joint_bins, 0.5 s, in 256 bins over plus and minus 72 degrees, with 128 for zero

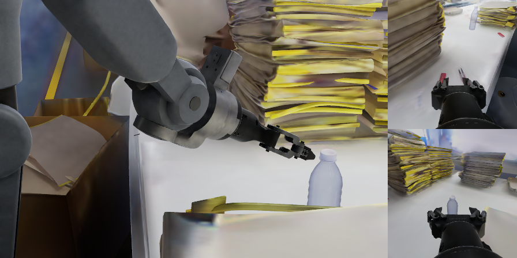R joints -61 -13 -26 115 84 20 6, 443 -421 228, 85 18 -50, 21 -98 0, 89. L joints 8 -33 66 -58 -53 -12 51, 539 265 72, 23 -71 -66, -95 -31 0, 46. Camera -80 -1118 603, 41 83 -37, 90 -44 0

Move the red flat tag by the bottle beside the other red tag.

128 128 128 128 128 128 128 224 132 116 116 165 128 117 152 115
